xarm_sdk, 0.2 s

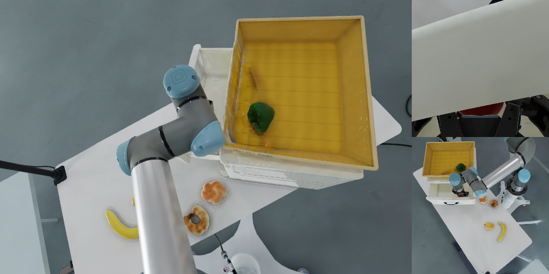R 603 130 201, 0 0 -100, 93 -37 0, 65. Camera 349 -4 890, 31 18 -93, 5 -98 -17
arm.set_servo_cartesian([603.2, 130.5, 201.5, -179.8, 0.1, 68.4])
arm.set_gripper_position(630)

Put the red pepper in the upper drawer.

arm.set_servo_cartesian([603.2, 129.6, 187.4, -179.8, 0.1, 68.2])
arm.set_gripper_position(301)
